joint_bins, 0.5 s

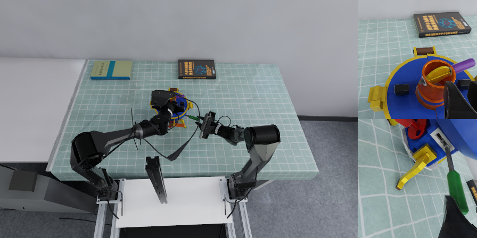R joints 6 99 -25 -48 -52 -33, 326 -132 105, 66 66 -36, 65 -26 71, 26. L joints -62 92 -68 70 46 -92, 347 14 249, 86 -16 -49, -17 -98 1, 18. Camera -194 -8 968, 52 -2 -85, -1 -100 2

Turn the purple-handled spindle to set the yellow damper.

120 119 134 117 128 133 70 128 128 128 128 128 128 43
